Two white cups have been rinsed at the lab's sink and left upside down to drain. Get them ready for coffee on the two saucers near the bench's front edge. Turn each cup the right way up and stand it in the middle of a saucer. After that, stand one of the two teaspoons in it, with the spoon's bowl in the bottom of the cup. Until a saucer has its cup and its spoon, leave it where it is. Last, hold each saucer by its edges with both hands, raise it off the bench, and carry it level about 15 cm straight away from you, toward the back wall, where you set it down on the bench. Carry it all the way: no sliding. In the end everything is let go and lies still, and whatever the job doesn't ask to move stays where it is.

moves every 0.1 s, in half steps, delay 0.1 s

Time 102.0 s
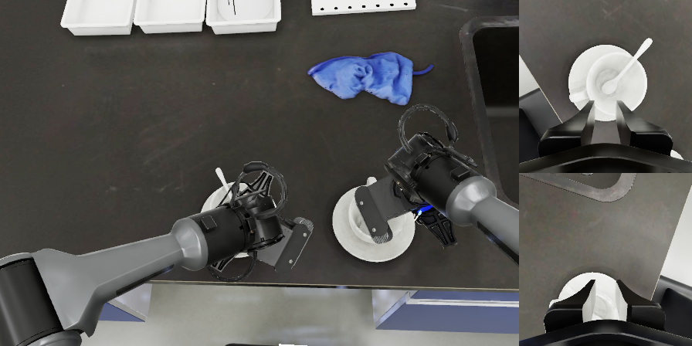C564 R556685324529595511524504403024 L477683320481593532545479587023

R509512459482582544500 L585516461474416434500
R499512464482582546500 L592510468474414436500
R493508468482584548500 L594510474472412436500
R484504477484584550500 L597508482469412438500
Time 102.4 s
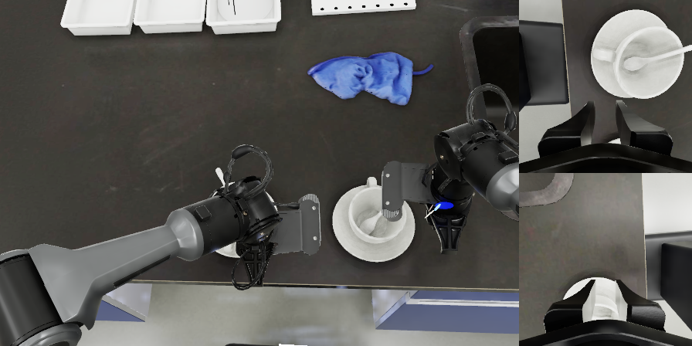C564 R560687319509599495480497402024 L486686313498599515495485599023

R477500486484584552500 L597504490467410441500
R474496498484582554500 L596500498465408443500
R471494509487582555500 L599494508467406445500
R472492520489582555500 L598490520467406447500
